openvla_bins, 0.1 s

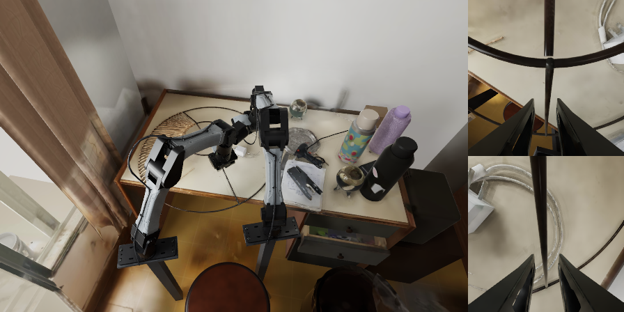R 65 -127 1290, -29 44 85, -32 -88 34, 36. L -52 46 1110, -11 51 85, 87 -36 33, 34. Camera 969, 0 -63 -78

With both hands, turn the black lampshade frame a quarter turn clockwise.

128 128 128 128 128 128 0 128 128 128 128 128 128 0
